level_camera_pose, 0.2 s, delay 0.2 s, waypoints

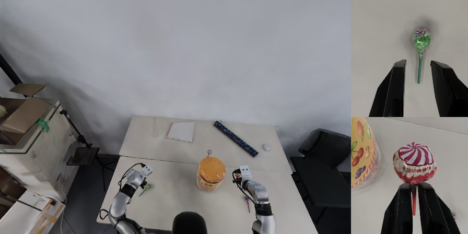R 376 898 382, -8 80 60, 99 1 12, 4. L -153 972 391, 24 95 21, 70 -2 -71, 21. Camera 1064, 2 72 69, 100 -3 0
R594724346492580560599501512004 L462743348524595521570498429021

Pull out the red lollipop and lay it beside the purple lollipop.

R598732343497586550600500506000 L462743348523595521570499429021
